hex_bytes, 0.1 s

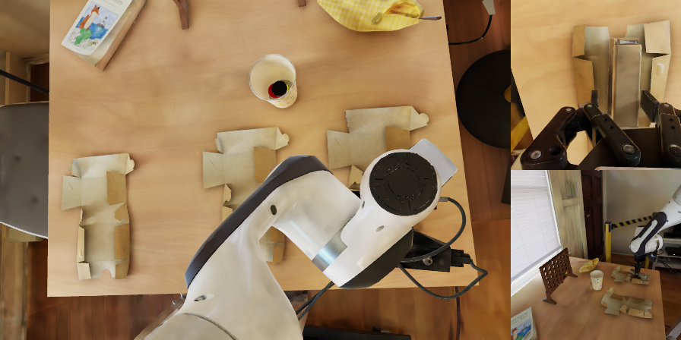R 48 805 35, 1 100 -2, -100 1 4, 56. Camera 848, -24 96 12, 97 24 0

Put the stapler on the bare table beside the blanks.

7FD8037FA80080080067F
